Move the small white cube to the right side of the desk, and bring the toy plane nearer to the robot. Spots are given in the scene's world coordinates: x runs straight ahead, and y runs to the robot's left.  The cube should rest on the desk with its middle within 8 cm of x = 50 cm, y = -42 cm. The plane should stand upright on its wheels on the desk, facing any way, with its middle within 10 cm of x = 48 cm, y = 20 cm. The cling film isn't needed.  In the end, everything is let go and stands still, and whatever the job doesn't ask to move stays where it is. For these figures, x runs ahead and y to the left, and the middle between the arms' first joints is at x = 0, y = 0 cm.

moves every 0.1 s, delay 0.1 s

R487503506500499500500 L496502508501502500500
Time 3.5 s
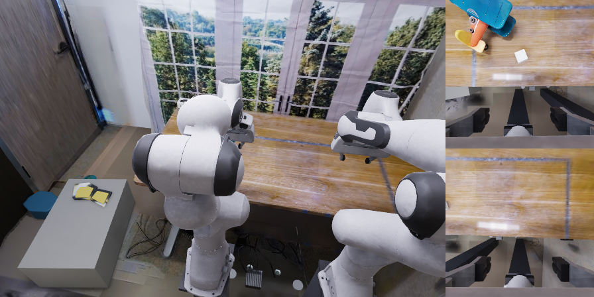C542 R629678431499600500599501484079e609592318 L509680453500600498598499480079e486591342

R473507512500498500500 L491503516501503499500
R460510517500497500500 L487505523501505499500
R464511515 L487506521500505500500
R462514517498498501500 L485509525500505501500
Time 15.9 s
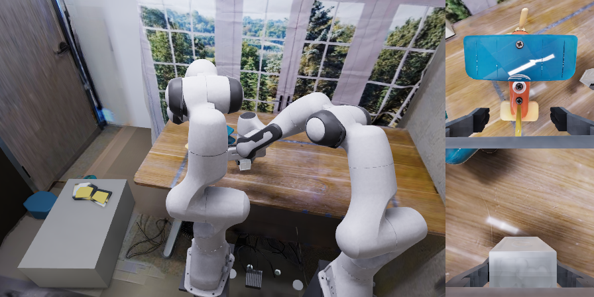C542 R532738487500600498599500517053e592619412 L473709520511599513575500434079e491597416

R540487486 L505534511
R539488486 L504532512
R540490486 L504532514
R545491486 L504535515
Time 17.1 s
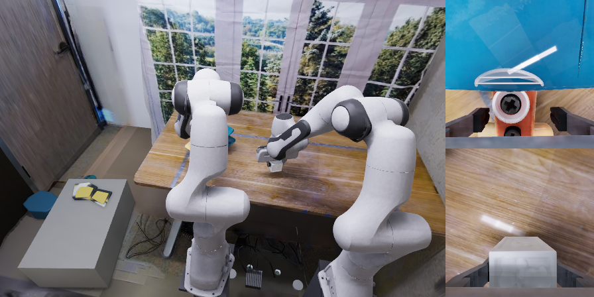C542 R569736482500600498599500517053e607607405 L476731521510599512574500432079e492606428

R536492489 L501509513
R538492489 L502509513
R539493488 L502509513
R543493488 L502509512
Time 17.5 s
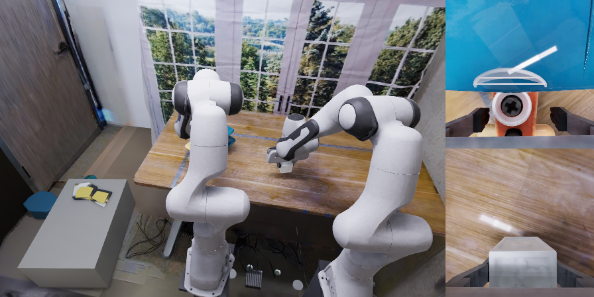C542 R581736480500600498599500517053e612604402 L476731522510599512574500432079e492607429

R535494489 L502509512
R537494489 L502509512
R538494489 L501509511
R542494488 L500507508
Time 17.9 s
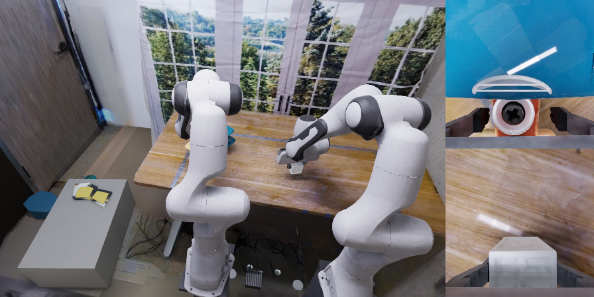C542 R594736478500600498599501517053e616603400 L476732523511599512574500432079e491608430

R535494490 L500504505
R536494490
R537494489 L501497499
R542495489 L501496498
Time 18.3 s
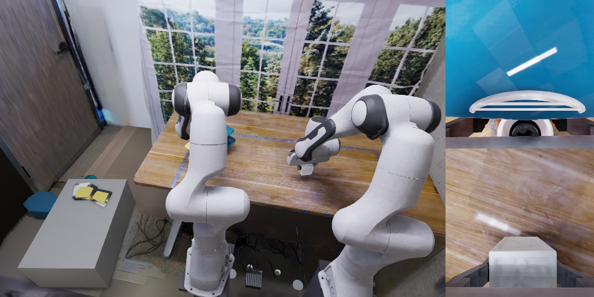C542 R606736476500600498599501517053e620601398 L476734525511599512574500432079e491610432

R534495490 L500497497
R536495490 L500497497500501500493
R536495490 L500497497500501500493
R541496489 L500497497500500500486
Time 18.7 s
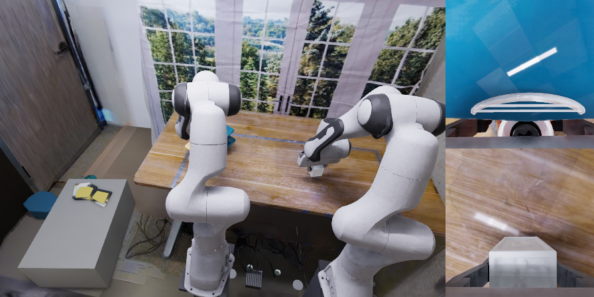C542 R618736474500600498599501517053e623601397 L476734525511599512573500432069e491610432

R533495491 L500497497500500499486
R535496491 L500497497500500499486
R536497491 L501497497500500500493
R540497490 L501497497500500500493
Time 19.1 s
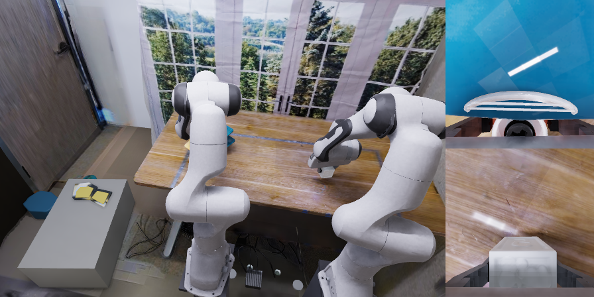C542 R630737473499600498599501517053e627601396 L476734525512599512573500432062e491610432

R533497491 L501497497500500500493
R534498491 L501497497
R535500492 L501497498
R540501492 L501497499
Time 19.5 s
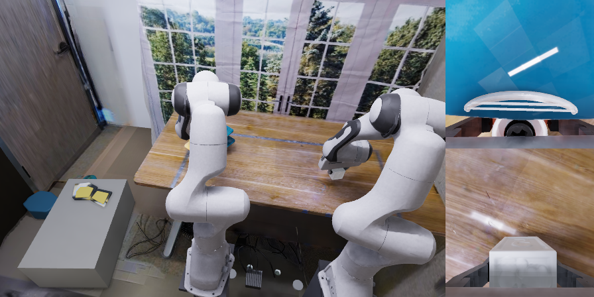C542 R642737471500600498599501517053e631601395 L476734525512599512573500432062e491610432

R532501494 L501497500
R534504495 L500498501
R535506496
R540508497
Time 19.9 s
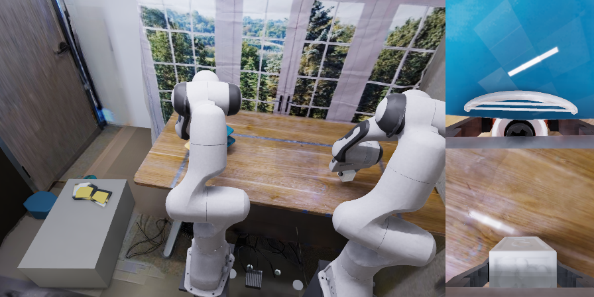C542 R653737467500600498599500517053e635601393 L476733524512599512573500432062e491609431

R533509499
R536512501
R538515503
R541517503
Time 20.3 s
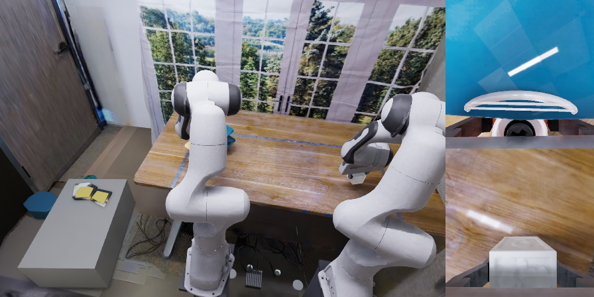C542 R664739464500600498599500517053e639602393 L476733525512599512573500432062e491609431

R534515504
R530518505 L500494500
R525519506 L500489500
R521518507 L500486500
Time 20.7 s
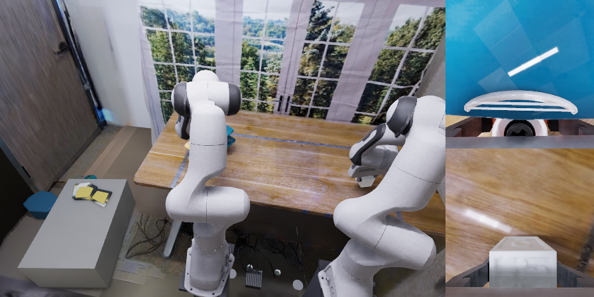C542 R675742463500600498599501517053e644605394 L476733525512599512573500432062e491609431

R515515507 L501483498
R509512508 L502483495
R505509508 L503484493
R504507508 L503486492
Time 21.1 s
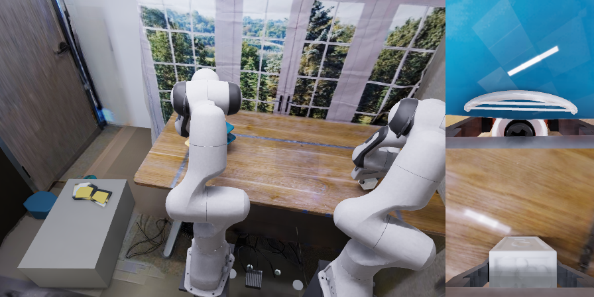C542 R679746463499600498599501516053e647608396 L477729525513598514573500432062e491607429

R504505507 L503488492
R504505507 L502489492
R504506506 L502490492
R504506506 L501491493498499502490
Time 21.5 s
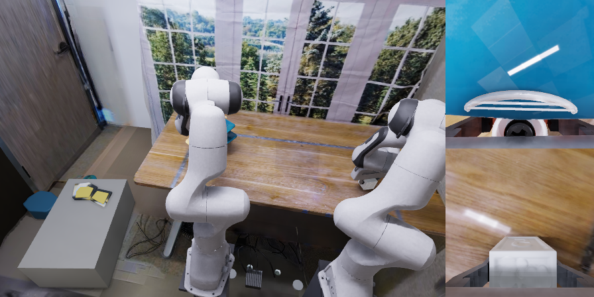C542 R679746463499600498599501516053e647608396 L478725524514598514573500431062e491605427

R504506506 L500493494498499502490
R504505506 L499495495498499502490
R504504507 L498497496498499502490
R503504506 L498498497498499502490
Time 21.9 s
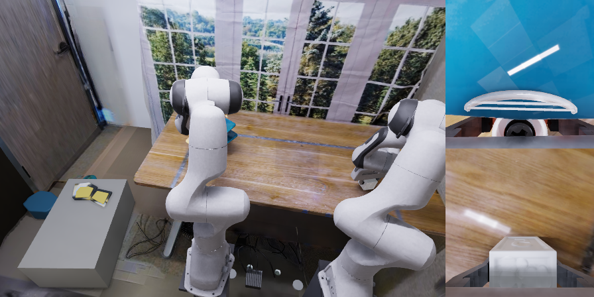C542 R679747463499600499599501516053e648609397 L479724523514598514573499431062e491604425

R502503504 L498499497498499502490
R501502502 L498499497498499503490
L498499498498499502490
L500498498
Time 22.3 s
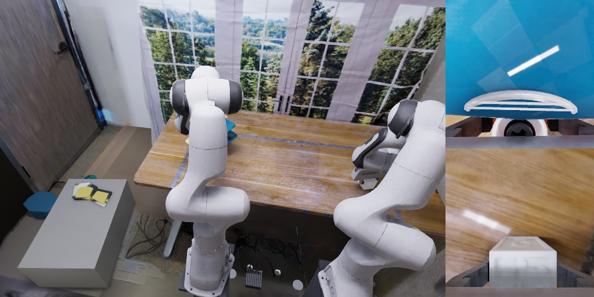C542 R680748465499600500599501517053e648610397 L478724523513598513573500432062e491604425

L500499499
hold
hold
hold
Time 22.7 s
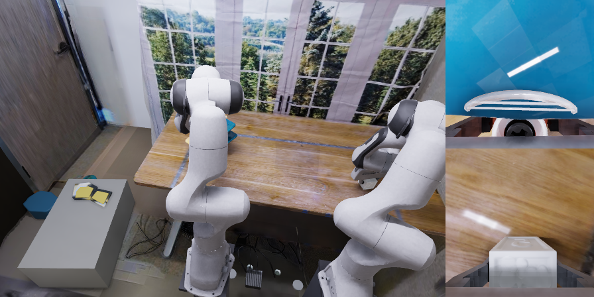C542 R680748465499600500599501517053e648610397 L478723522512598512573499432062e492603425

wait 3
R499499499500499500525 L510496490
R500499499500500500525 L520492480
R500499499500500500519 L528489472
R500499499 L533488467
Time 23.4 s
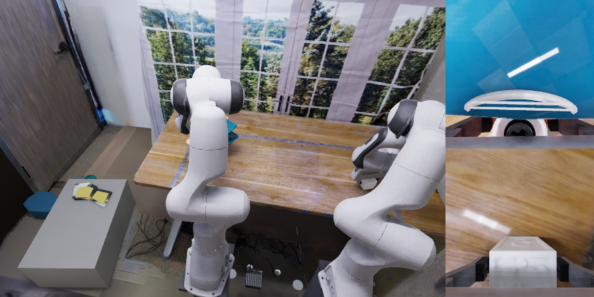C542 R680748465500600500599501517078e648610397 L481723520512599511573498432062e492602423

R500499499 L533489464
R500499499 L533492463
R500499499 L523495472
R500499499 L523497472
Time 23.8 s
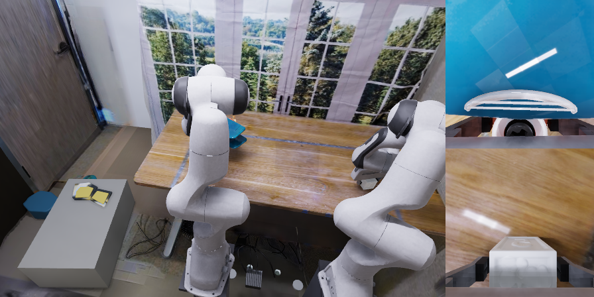C542 R680748465500600500598500517078e648610397 L491720510513599510573498432062e495597415

R500499499 L525499472
R500499499 L530500469
R500499499 L524499476
R500493499 L526500475
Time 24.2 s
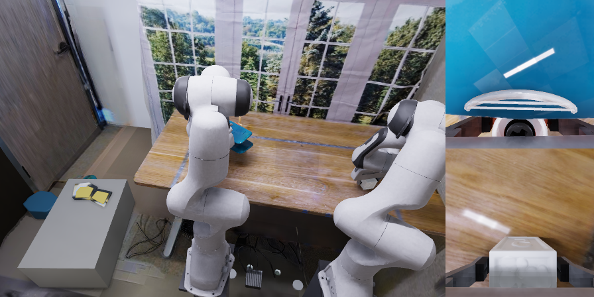C542 R680748465500600500598500517078e648610397 L499721501512599510573498432062e496594410

R500487499 L526502474
R500481499 L529504471503499501490
R499482499 L523503477
R498474498 L524507477
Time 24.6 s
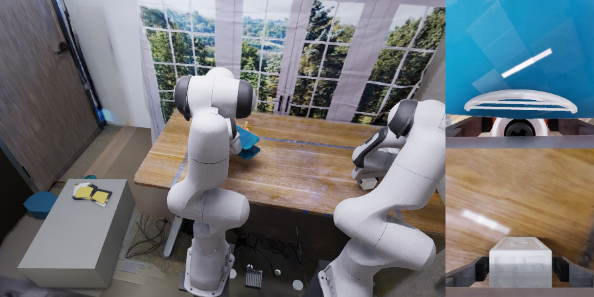C542 R680747465500600500599500517078e648609397 L507723492512599510573498432062e498592406

R497468496 L524510477
R496465495 L524512477
R495468494 L521511481
R494469493 L516510487
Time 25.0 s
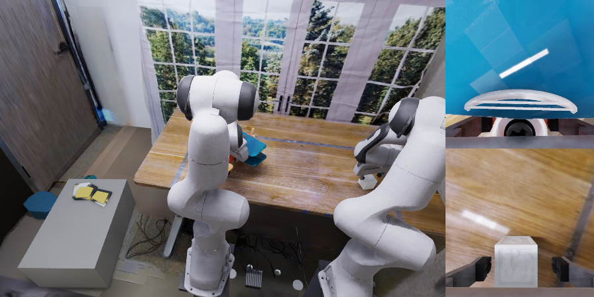C542 R681740466501600500598499517078e646606394 L514726484511599510573499432062e499592404

R493471493 L511510494503499499490
R492473493 L507509498503498498490
R492476494 L506510500503498498490
R492479494500501503500 L505511502
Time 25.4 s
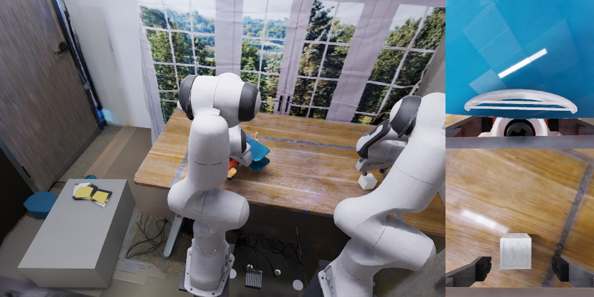C542 R682733466502600500598498518078e644602390 L517728480511599511573499432062e501592404

R492482494500501503500 L503511503
R492484494500501503500 L501512504
R492487494500501504500 L500511505
R491490495500501504500 L499512506
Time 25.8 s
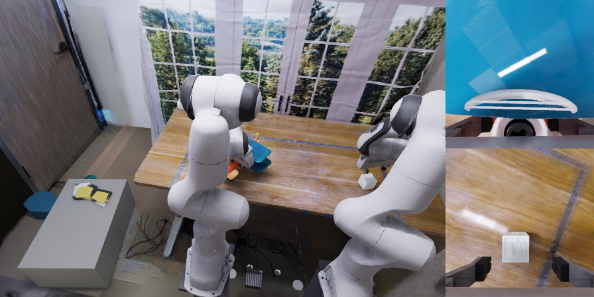C542 R682729466503600500598497518078e642600388 L519730479512599511574499433062e501592405

R492492495500501504500 L499514506
R492494495500501504500 L499513506
R492494495500501504500 L499512507
R492494495500501504500 L499509507
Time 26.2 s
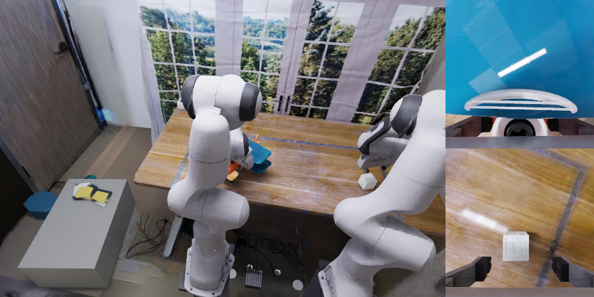C542 R682728466502600500598498518078e642600388 L519731479512599511574499433062e502593406

R493494496 L499507508
R495495497 L499506508
R497497498 L499506508
L500506508
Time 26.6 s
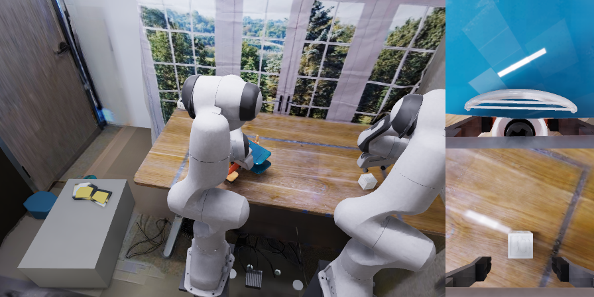C542 R680727465500600500598500517078e641599386 L519732479512599512574499433062e502593407

L500505507
R501502501 L501503506
R501502501 L501501505
R501502501 L501500503
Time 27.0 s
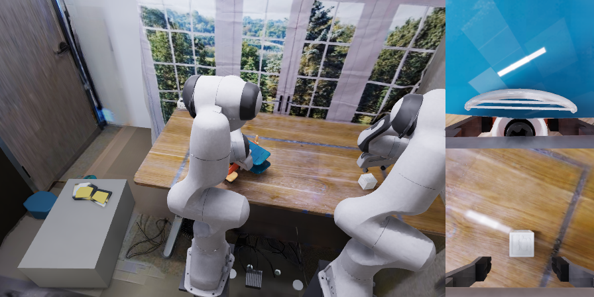C542 R679726464499600500599501517078e640598386 L519734480512598513574500432062e502594409

R501502501
R501502501
R501502501
R501502501
R501502502
R501502502
R501502502
R501502502
R501502502
R501501502
R501501502
R501501502
R501500502
R501500502
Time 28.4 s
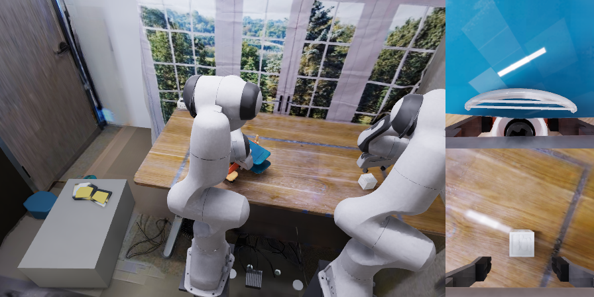C542 R679727464499600500598501517078e640598386 L519734481512598513574500432062e502595410

R501500502 L500499498499500500518
R501500502 L500499498499500500518
L500499498499500500515
L500500498
L500501497
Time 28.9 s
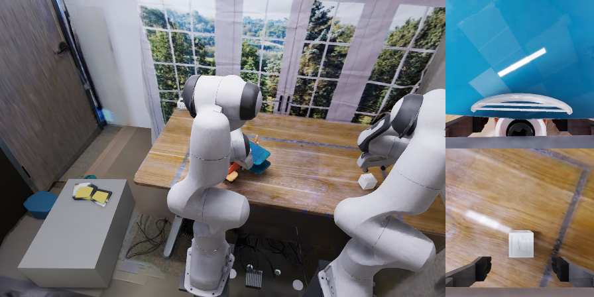C542 R680727465499600500599501517078e641599386 L519733481512598514574500432079e502594409

L500502497
L499501497
L499501498
L498488497
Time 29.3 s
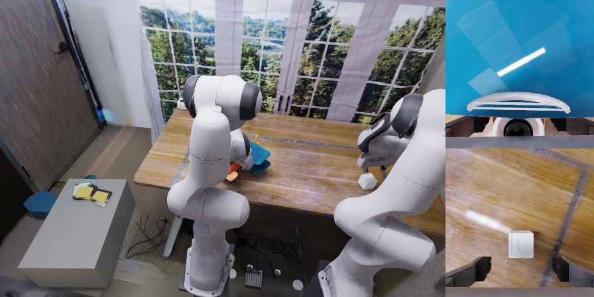C542 R680727465499600500599501517078e641599386 L519733481512598512573499432077e502594409

L496475496
L495454493
L494438490
L492426486
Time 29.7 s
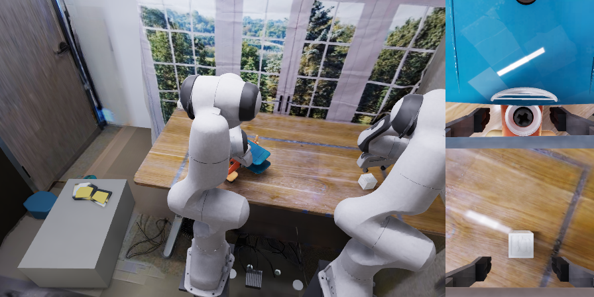C542 R680727465499600500599501517078e641599386 L518727481512599511573499432077e500592403

L491421483
L493443484
L494468487
L495490491
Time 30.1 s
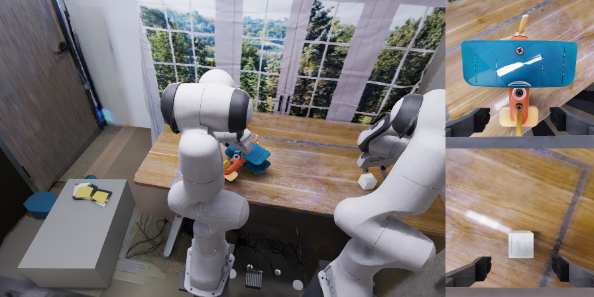C542 R680727465499600500599501517078e641599386 L517706478514598512573498431077e493586383

L495504496
L496507499500499503500
L496506502500499503500
L497504503
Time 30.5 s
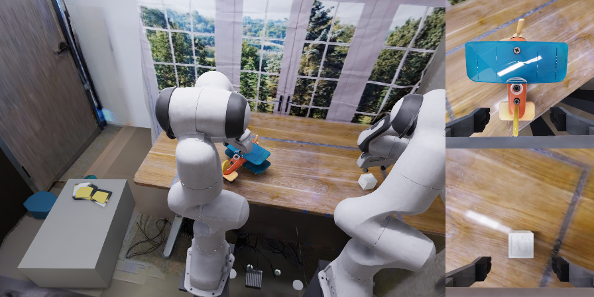C542 R680727465499600500599501517078e641599386 L516704476514598512573498432077e491585378

L499504504
L500503503
L501503503
L501502503
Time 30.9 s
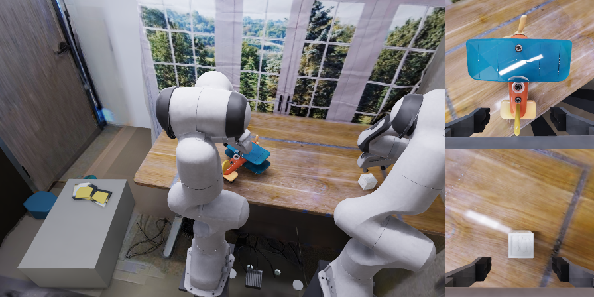C542 R680727465499600500599501517078e641599386 L515705476512599512573499432077e491585379

L501500502
L502499502
L502498502
L501498502
